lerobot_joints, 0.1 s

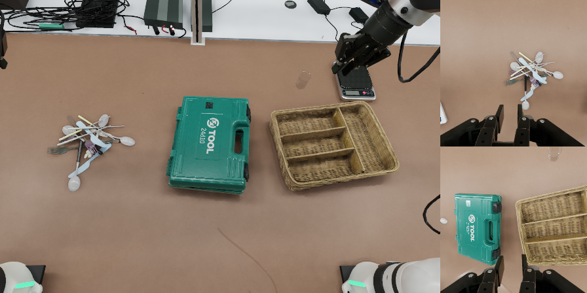R joints 3 -10 7 -115 20 105 5, 486 -333 388, -3 28 -96, 4 -96 -28, 29. L joints 5 -16 -10 -123 -4 108 -4, 464 493 385, 0 -3 -100, 6 -100 3, 24. Camera -2 2 903, 45 -5 -89, 0 -100 6
{"right_j1.pos": 3.5, "right_j2.pos": -10.0, "right_j3.pos": 6.5, "right_j4.pos": -115.0, "right_j5.pos": 19.9, "right_j6.pos": 105.1, "right_j7.pos": 5.1, "right_grip.pos": 33, "left_j1.pos": 4.9, "left_j2.pos": -15.8, "left_j3.pos": -10.1, "left_j4.pos": -123.3, "left_j5.pos": -4.1, "left_j6.pos": 108.5, "left_j7.pos": -4.0, "left_grip.pos": 27}

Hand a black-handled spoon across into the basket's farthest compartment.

{"right_j1.pos": 6.3, "right_j2.pos": -13.1, "right_j3.pos": 8.5, "right_j4.pos": -123.0, "right_j5.pos": 27.8, "right_j6.pos": 111.9, "right_j7.pos": 5.1, "right_grip.pos": 34, "left_j1.pos": 3.9, "left_j2.pos": -19.0, "left_j3.pos": -11.3, "left_j4.pos": -134.2, "left_j5.pos": -5.4, "left_j6.pos": 116.6, "left_j7.pos": -5.1, "left_grip.pos": 27}
